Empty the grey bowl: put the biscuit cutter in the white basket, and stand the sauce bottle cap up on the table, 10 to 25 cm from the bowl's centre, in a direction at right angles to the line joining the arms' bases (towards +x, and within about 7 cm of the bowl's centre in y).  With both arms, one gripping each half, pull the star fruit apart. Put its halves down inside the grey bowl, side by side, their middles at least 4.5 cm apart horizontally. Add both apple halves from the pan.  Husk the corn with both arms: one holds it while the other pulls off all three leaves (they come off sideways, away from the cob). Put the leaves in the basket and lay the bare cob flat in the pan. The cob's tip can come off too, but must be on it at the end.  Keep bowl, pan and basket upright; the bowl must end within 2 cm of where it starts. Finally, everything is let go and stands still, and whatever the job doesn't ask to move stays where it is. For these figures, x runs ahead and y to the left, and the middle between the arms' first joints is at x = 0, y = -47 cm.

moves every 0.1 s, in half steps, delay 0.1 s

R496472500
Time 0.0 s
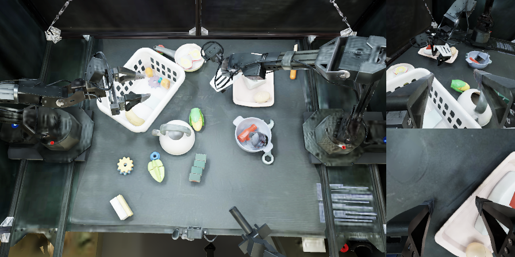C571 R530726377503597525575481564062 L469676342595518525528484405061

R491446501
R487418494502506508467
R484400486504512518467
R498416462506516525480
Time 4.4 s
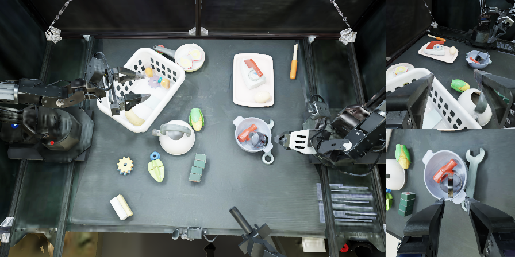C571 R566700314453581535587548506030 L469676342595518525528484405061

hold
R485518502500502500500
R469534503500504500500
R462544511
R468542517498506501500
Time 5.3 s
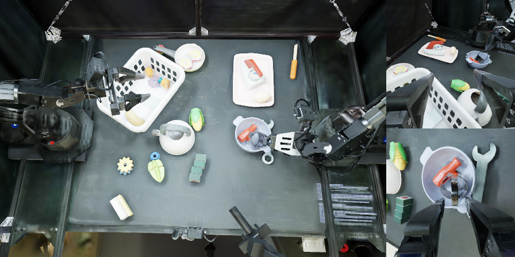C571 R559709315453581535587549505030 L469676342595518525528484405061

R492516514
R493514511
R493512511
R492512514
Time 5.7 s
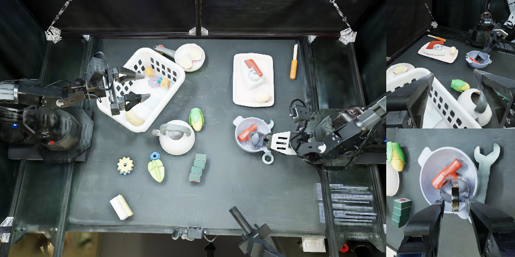C571 R558712316453581535587549505030 L469676342595518525528484405061

R494512513
R496508509
R500504507
R501502506
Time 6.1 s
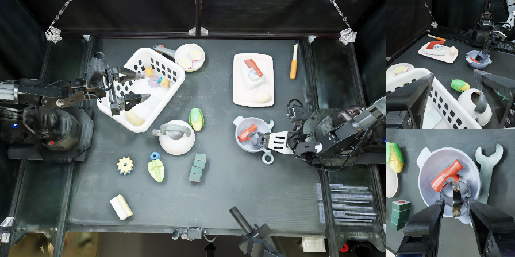C571 R556714317453581535587549506030 L469676342595518525528484405061

R500500507
R502500508
R501500509
R500500504
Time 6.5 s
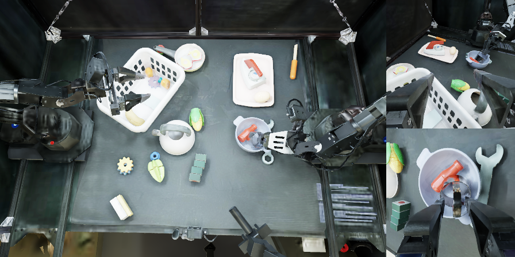C571 R556714318453581535587549505030 L469676342595518525528484405061

hold
R501500502500502500470
R501500502500502500470
R500500500500500500483
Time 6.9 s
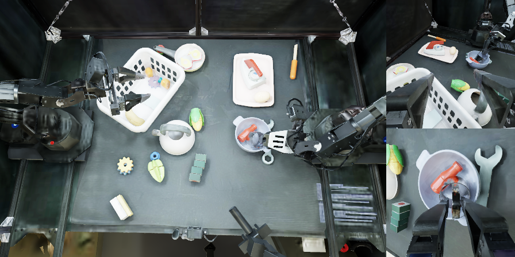C571 R556714318453581536587549504012 L469676342595518525528484405061

R500500500500500500494
R500500500500500500494
R500500500500500500494
hold
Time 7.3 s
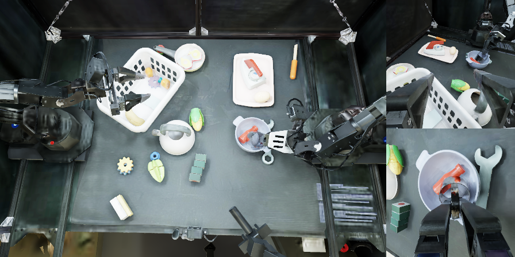C571 R556714318453581536587549504007 L469676342595518525528484405061

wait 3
R502470496 L500504493502504503500
R507440493 L501510486502506508500
R502418492 L500516474504512514500
R493408488 L504520465504516518500
R490420487 L503514467505516516500
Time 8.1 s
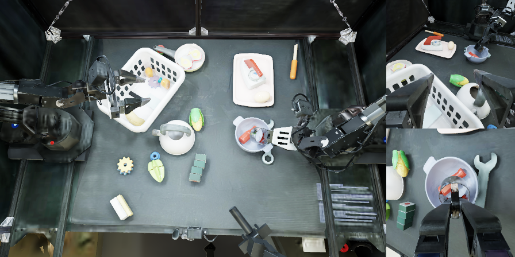C571 R558707319455581537588548504007 L469678340595522522525486404061

R481422493500494500494 L505510466505516516500
R475418497501488497494 L507510465506516517500
R469412503502488499494 L507512463507518519500
R476436503500492500494 L507506472503512512500
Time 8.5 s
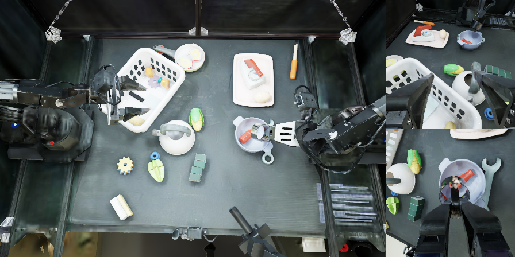C571 R556693318455582535589545509007 L468684334593534512515494401061

R459448506500488500494 L506506471504512514500
R442448512503480498494 L507508470502518515500
R450458510501484502494 L507504477502514511500
R472476503499494503494 L504498488502508503500
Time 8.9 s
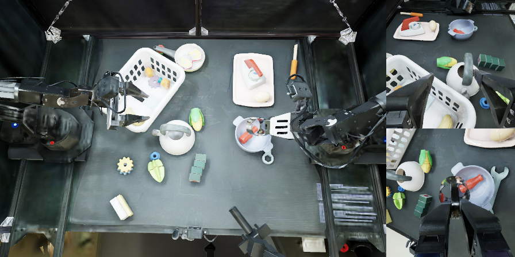C571 R551685320454583533589542517007 L468687330591541505507497400061

R484484493 L504492495
R489486493 L506488499
R489488493 L505490497
R490488495 L506488499
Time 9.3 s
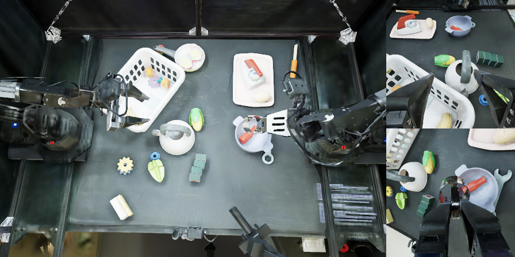C571 R548684321454583532589542518007 L468688328590544503504498400061

R492492495 L503494498
R495494496 L503494498
R496498498 L502496499
hold
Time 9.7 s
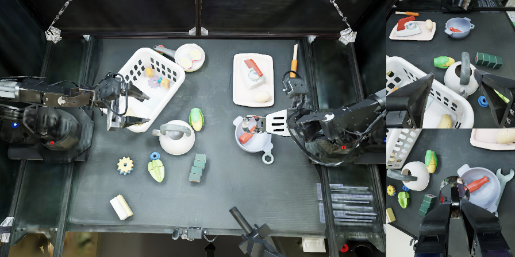C571 R547683321453582532588543518007 L468687328590543502504498400061

hold
hold
hold
R481488507502492499494 L500508488502508508500
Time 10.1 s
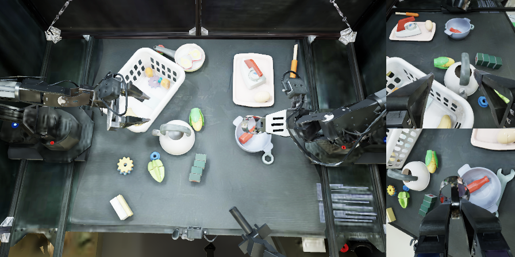C571 R547683320453582532588543518007 L468686328590543502504498400061

R459478513503484498494 L500516474505514516500
R438480524504482495494 L501522464508518521500
R427484531504484495494 L500522462511520521500
R423488531504484495494 L500522462513522520500
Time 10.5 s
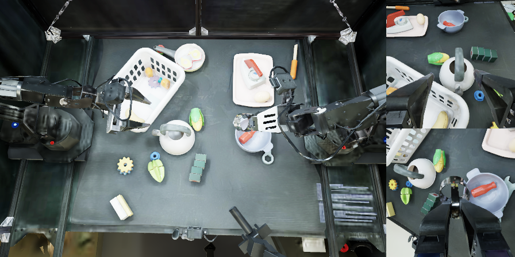C571 R539680322452583529587540530007 L468689324586551496496499400061

R444492523502490499494 L500516474509516515500
R444494523502492499494 L501514476507514515500
R435494524502490499494 L501514471508516516500
R423496531502488499494 L501516467507518519500
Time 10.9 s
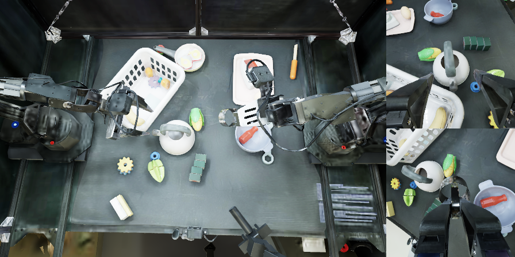C571 R528679326452583527585537539007 L468692319580560491485504401061

R442496524500492500494 L500512474507514515500
R440494525501492502494 L500512474507514515500
R434494526503488501494 L501512471508516516500
R423494531504486500494 L501514467509518518500
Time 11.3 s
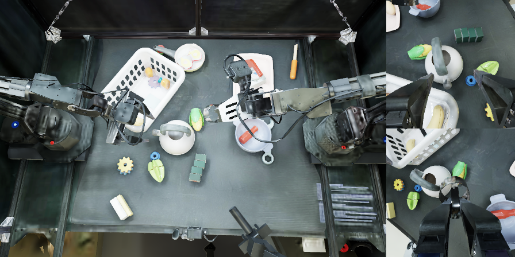C571 R518679329451584525582535545007 L467694315573567487476507403061

R443494526502490499494 L500508474506514513500
R442492524500490500494 L499508475507514512500
R435492528503486501494 L500508474509516515500
R423490531504484502494 L501510467512518519500
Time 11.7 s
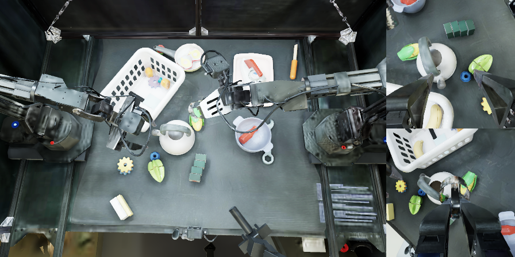C571 R506680332451584522578531554007 L467696310565574483467508406061

R441488527502490503494 L500508477508514514500
R441488527501490502494 L500508477508514514500
R432486528503486501494 L500510477509514515500
R424486533504484502494 L499512472512516519500
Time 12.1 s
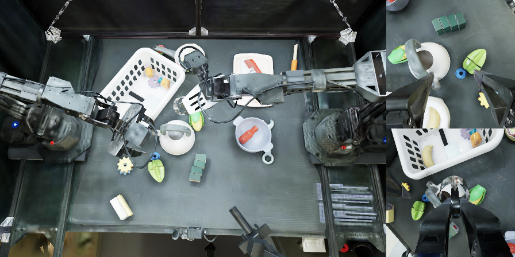C571 R494680336450584520573528562007 L467698306556581482457510410061

R444484527502490503494 L498508478508514514500
R444482527500492504494 L500510481508514514500
R435484528502490503494 L497516480512514516500
R424482533502488503494 L499516475513516518500
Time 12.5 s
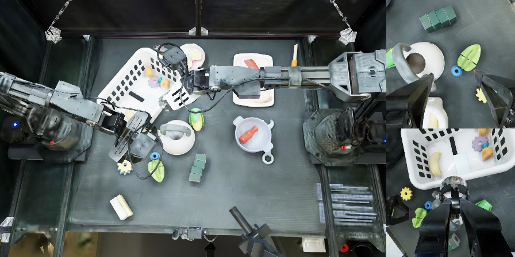C571 R481681340450585517566525571007 L466700302545588483447511416061

R444480527500492504494 L498510478508512514500
R445482529502492503494 L500512481508512514500
R436484530502488503494 L501514478511514514500
R426486532502486503494 L499520475513516518500
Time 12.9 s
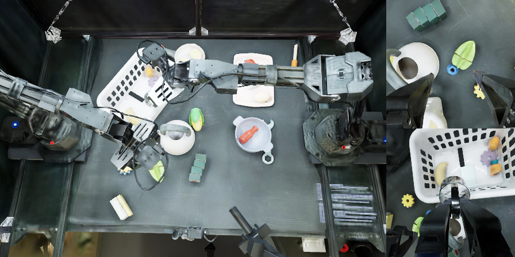C571 R469683344449585514560523577007 L466703299534593485439510421061

R445482529501490506494 L497512480510514513500
R450494526505486504494 L497516480512514516500
R446504526508478505494 L500522477514516519500
R453510522505478504494 L497524476514516519500
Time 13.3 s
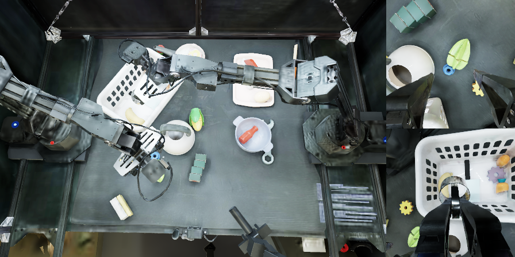C571 R459686347449585512551519584007 L466707295523597490431509428061

R468518520501490506494 L499524475516518518500
R477534516500498507494 L498526478517518520500
R482530513498502508494 L499522479515516517500
R492536510499502506494 L498516482513514513500
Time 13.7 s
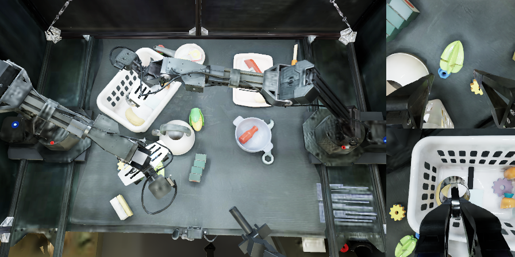C571 R452695349448585510544517588007 L465712292510600498423506437061

R501534509 L499510487511510510500
R502528508 L498506489510508508500
R502514508499502506494 L499502494508506505500
R502506508499502506494 L498498497
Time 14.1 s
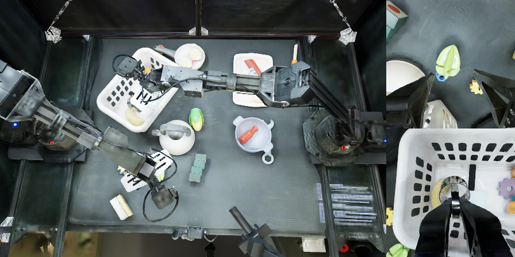C571 R452705349448585510544517588007 L465715289503600504419505442061

R502504508499502506494 L499494498
R502500508496504505494 L500494500
R502496508498504504494 L498494501
R502494508498504504494 L498492501
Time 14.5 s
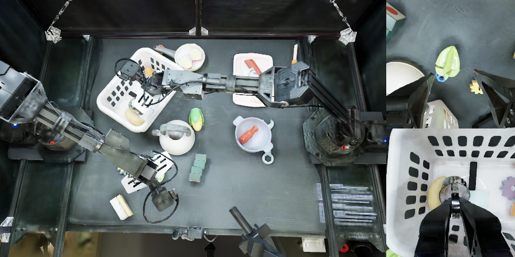C571 R452709349448585510544517588007 L465715289502600506418505443061

R502496508498502504494 L500492500
R502496511496504505494 L498492501
R501490509497504507494 L498494501
R502486511499504506494 L500494500
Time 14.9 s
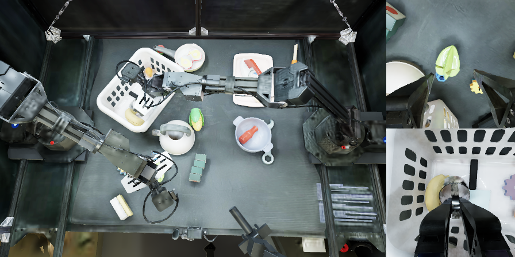C571 R452712349448585509544517588007 L465715289502600506418505443061

R502480511
R502476508
R502476508
R502476508496504505494
